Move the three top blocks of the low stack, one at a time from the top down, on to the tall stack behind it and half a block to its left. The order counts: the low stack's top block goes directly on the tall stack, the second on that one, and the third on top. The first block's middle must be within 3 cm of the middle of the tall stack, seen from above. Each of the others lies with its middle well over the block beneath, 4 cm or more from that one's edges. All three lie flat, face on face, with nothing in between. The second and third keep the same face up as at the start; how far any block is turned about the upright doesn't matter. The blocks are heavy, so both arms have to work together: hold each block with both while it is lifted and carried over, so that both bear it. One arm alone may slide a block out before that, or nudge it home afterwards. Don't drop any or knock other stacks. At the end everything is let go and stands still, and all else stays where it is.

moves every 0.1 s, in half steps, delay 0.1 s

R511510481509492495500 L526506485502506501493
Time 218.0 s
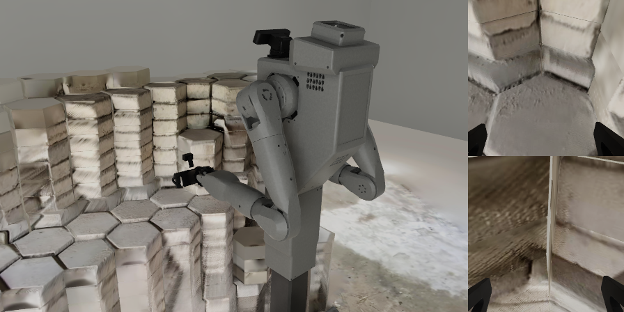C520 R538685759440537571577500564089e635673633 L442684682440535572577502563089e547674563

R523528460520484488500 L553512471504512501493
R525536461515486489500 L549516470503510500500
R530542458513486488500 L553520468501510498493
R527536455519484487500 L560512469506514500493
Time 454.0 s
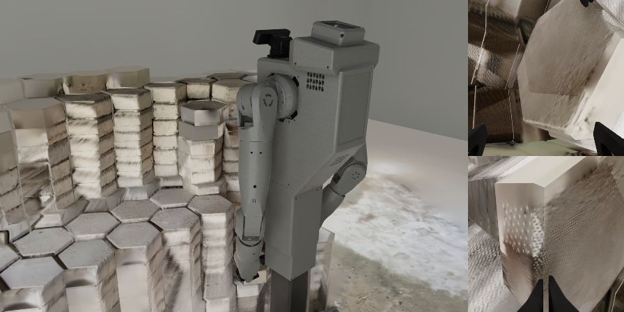C520 R547812703439577515428437529004e636677681 L519800682508544589541580457089e524681579

R482486506502500507497
R481486507504500508497
R479486506504500508497
R481486507504500508497
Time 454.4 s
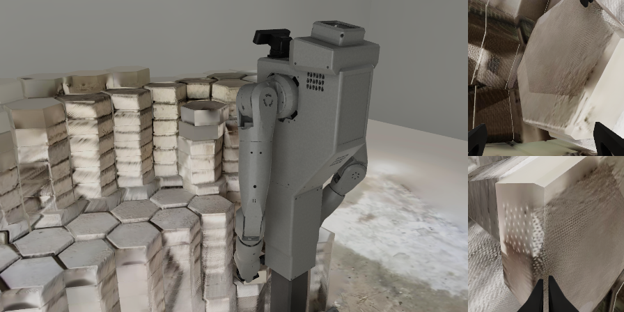C520 R547812703439578515427438529004e636677681 L519800682508544589541580457089e524682579

R481486507504500508540
R481486507504500508540
R478484508504500511540
R483488504504500508540
R492494501502500504540
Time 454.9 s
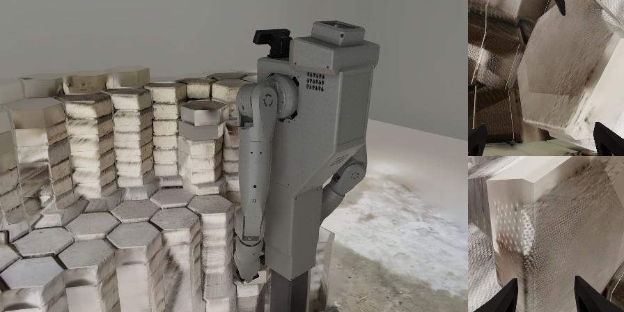C520 R546811704438577516428436528053e636677681 L519800682508544589541580457089e524682579

R496496499500502503531
R498498499499500502514
hold
hold
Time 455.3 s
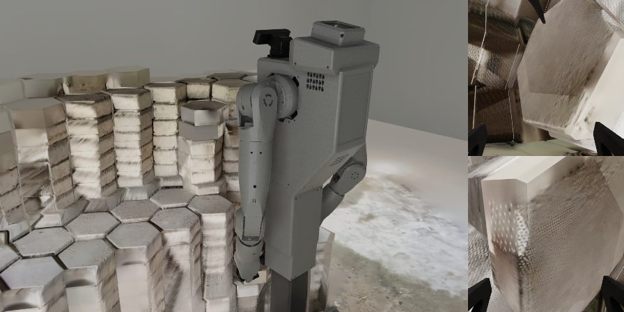C520 R546811704437576516429435528089e636677681 L519800682508544589541580457089e524682579

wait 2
R503498500
R507496498
R489510501507510498500
R474526507515520494500
R476524498511514496500
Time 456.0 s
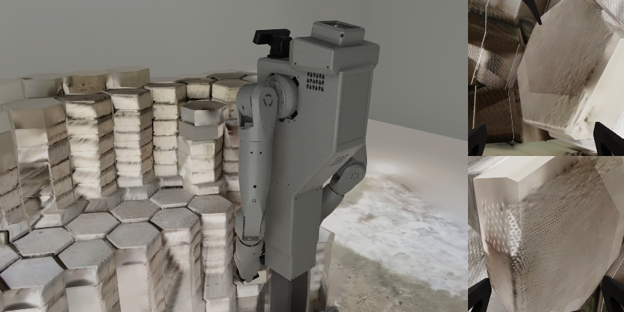C520 R545812706439576521430435529089e634678680 L519800682508544589541580457089e524682579

R461512488
R463510503
R477514518
R485508518
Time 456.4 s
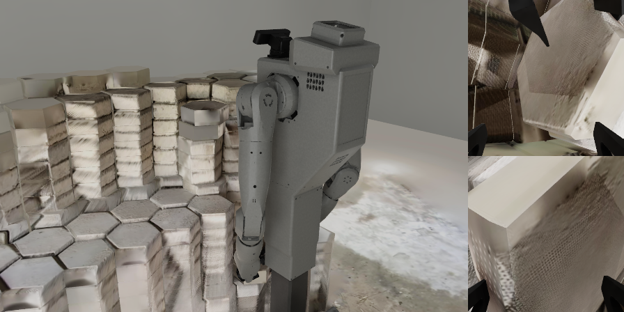C520 R540815704439576525431434530089e626680676 L519800682508544589541580457089e524682579

R488506508
R489506504
R492504501500500500500
R494504498
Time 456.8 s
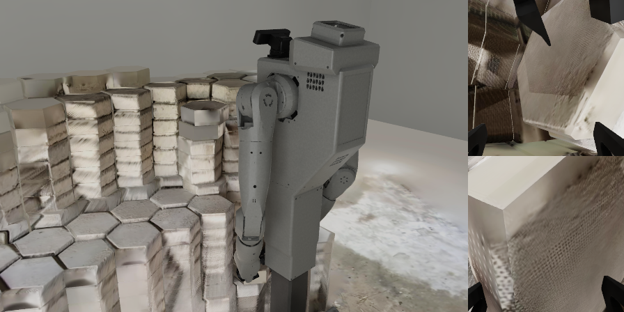C520 R540818706440576526430435530090e623681677 L519800682508544589541580457089e524682579

R503506497498500496500
R504506495
R507506495497500495500
R509508495
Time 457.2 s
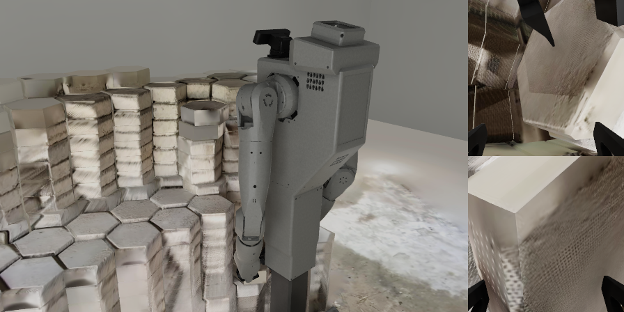C520 R540819705442577525429436531090e622681677 L519800682508544589541580457089e524682579

R511508493498500496500
R509506495
R505504497
R504504498
R504504498
R504504498
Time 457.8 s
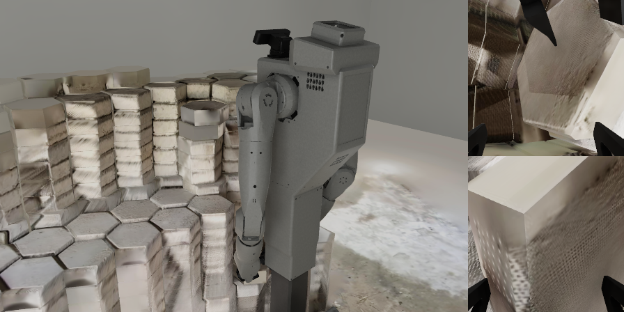C520 R541819705442578525429437531090e622681677 L519800682508544589541580457089e524682579

R504504498
R503504497
R504504498
R504504498
R504502498
R504502498
hold
R503504500
R503506500502500501500
R501508498503500505500
R504510498503500505500
R504510498502500504500
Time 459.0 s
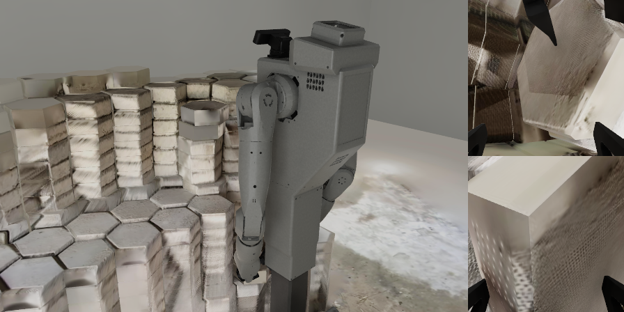C520 R541820705439575527431434530090e620682676 L519800682508544589541580457089e524682579

R504512498502500504500
R504512498503500505500
R503512500503500505500
R503512500503500505500
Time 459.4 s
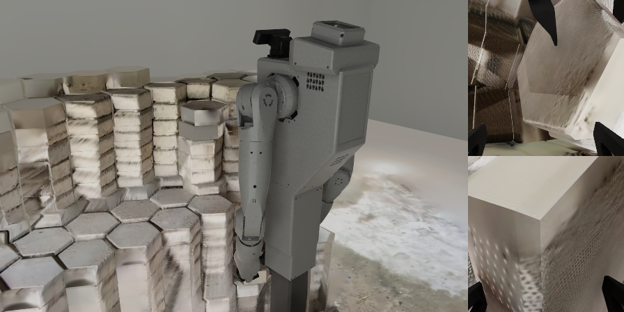C520 R540820705434570529436428528091e616682675 L519800682508544589541580457089e524682579

R501512498503500505500
R500512500502500504500
R496512502502500504500
R495512503502500501500
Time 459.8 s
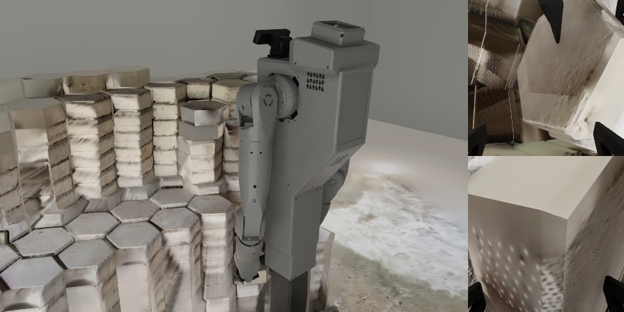C520 R541821705430565530440424526092e610683673 L519800682508544589541580457089e524682579

R500500500500500500500
R500500500500500500500
hold
R507492501
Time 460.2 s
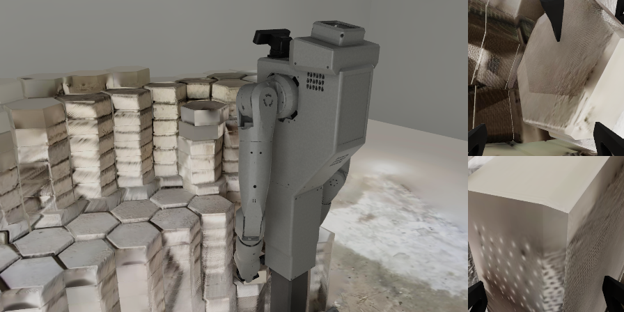C520 R541821705430564530441424526091e611683673 L519800682508544589541580457089e524682579

R506492500
R504494498
R505496504
R500494506
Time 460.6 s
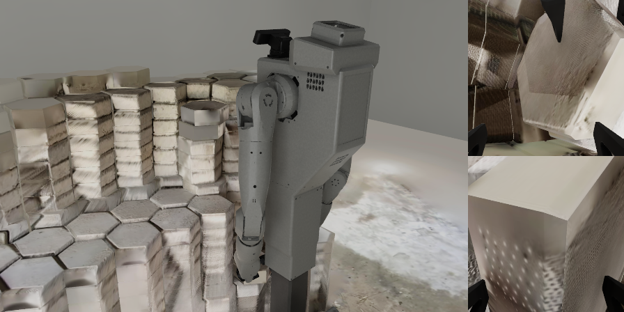C520 R541820704430565529440424526091e613683673 L519800682508544589541580457089e524682579

R500494506
R502496504
hold
R497498500
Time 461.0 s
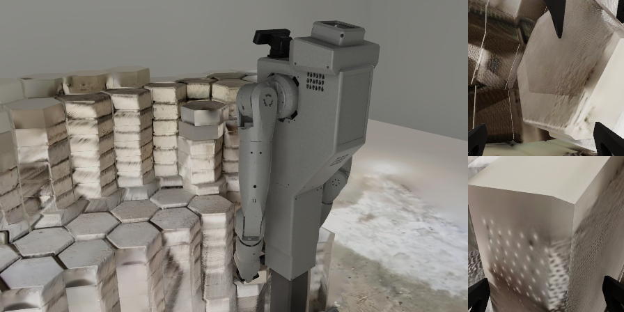C520 R543820705430565530440424526091e613682674 L519800682508544589541580457089e524682579

hold
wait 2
R501506498500500497500
R504510498498500493500
R503508500
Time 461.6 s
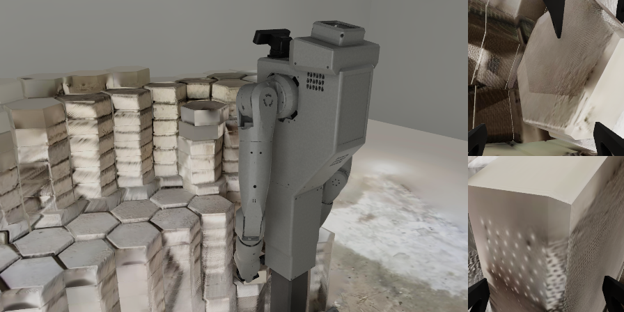C520 R543820705430565530440424526091e614682674 L519800682508544589541580457089e524682579

R505510497500500494500
R512516495498500490500
R507514495498500493500
R507514495
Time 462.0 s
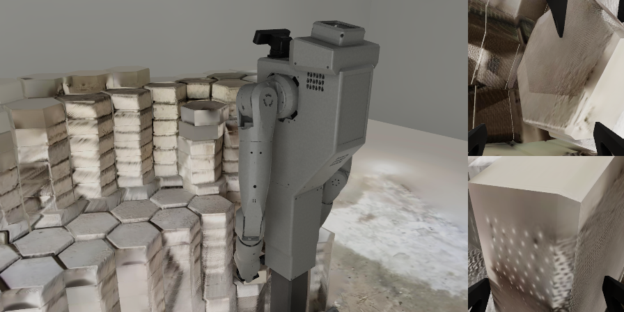C520 R543821705430565530440424525091e613683674 L519800682508544589541580457089e524682579

R507516495498500496500
R505516497498500496500
R505516497498500496500
R507516495498500496500
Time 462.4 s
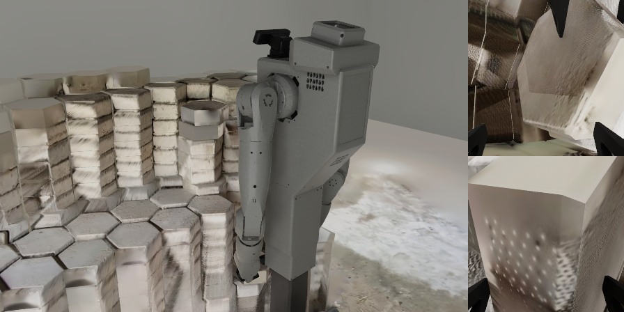C520 R543821705429563531442422525091e610683673 L519800682508544589541580457089e524682579

R507514498498500493500
R508514496496500492500
R509514495496500492500
R508514496496500492500
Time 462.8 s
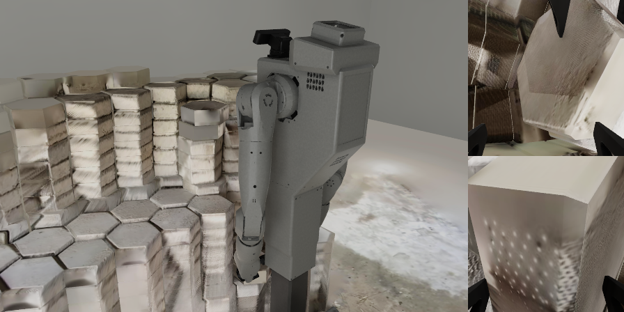C520 R543821705428562531443421524091e607683673 L519800682508544589541580457089e524682579

R508514496496500492500
R508514496496500492500
R508514496496500492500
R508514496498500490500
R508514496498500490500
R508514496496500492500
R509514495496500492500
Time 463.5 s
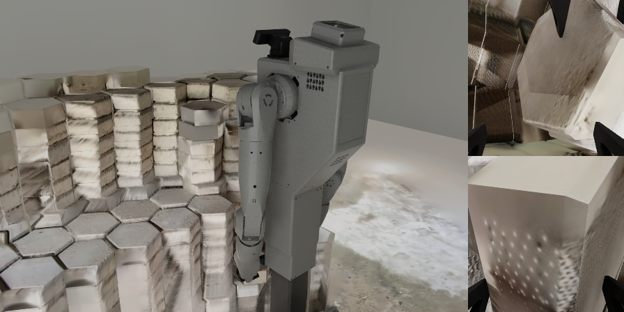C520 R543821705428562532443421524091e608683673 L519800682508544589541580457089e524682579

R508514496496500492500
R508514496496500492500
R503504497496500492500
R494496498498500493500
R491490498496500492500
R492484501497500495500
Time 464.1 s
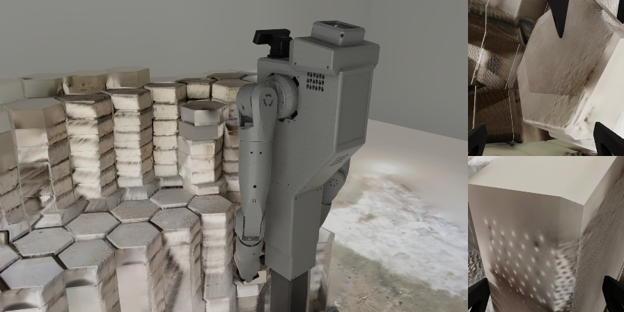C520 R543821705430564531441423525091e612683673 L519800682508544589541580457089e524682579

R490488502497500495500
R498494506
R498498506
R500500506
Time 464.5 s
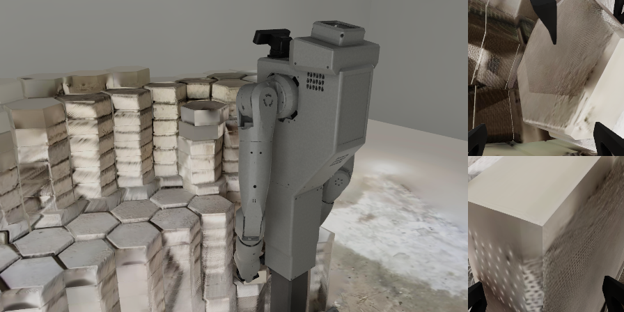C520 R540819704432567529439426526091e617682674 L519800682508544589541580457089e524682579

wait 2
R502504504500500497500
R503508505
R502510507
R499510504
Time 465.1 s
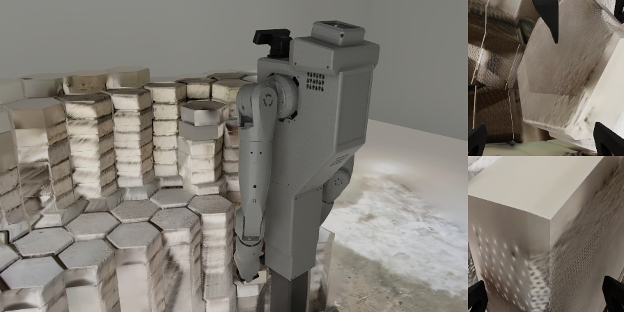C520 R541820705433568530437427526091e616682674 L519800682508544589541580457089e524682579

R493510499497500497500
R494512495495500493500
R495516493493500489500
R497520495493500486500
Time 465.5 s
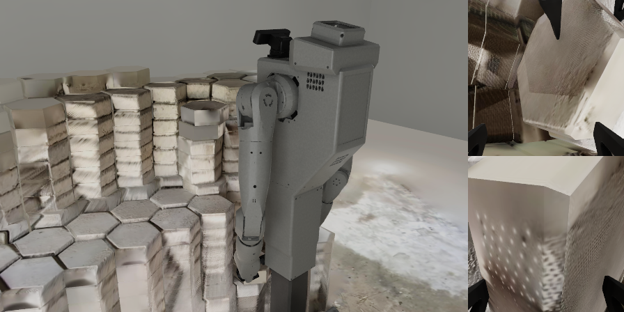C520 R542820706432567530438426526091e614682674 L519800682508544589541580457089e524682579

R500524494492500485500
R501526493491500482500
R500528494492500485500
R502530494493500486500
R500530494493500489500
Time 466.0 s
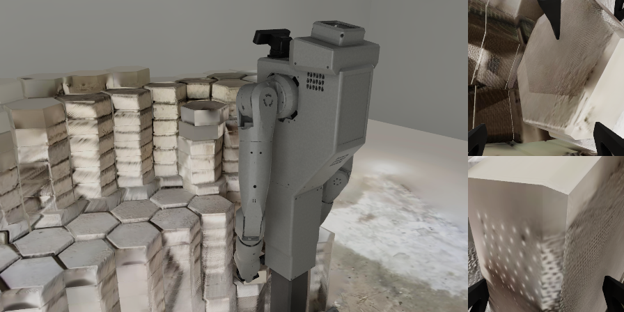C520 R542820706433568529437426526091e615682675 L519800682508544589541580457089e524682579

R500500500500500500500
R500500500500500500500
R501500496
R504502501
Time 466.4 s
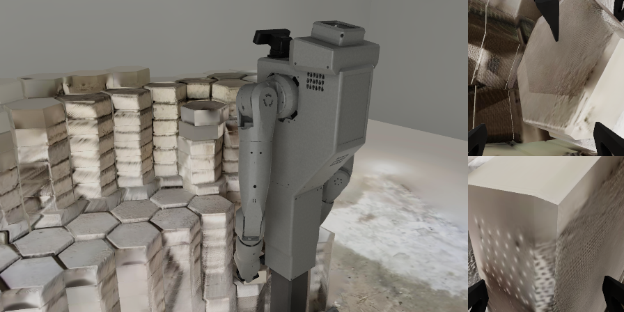C520 R541820706432568529437427526091e616682675 L519800682508544589541580457089e524682579

R504502501
hold
R500502497502502501500
R495502496502502504500
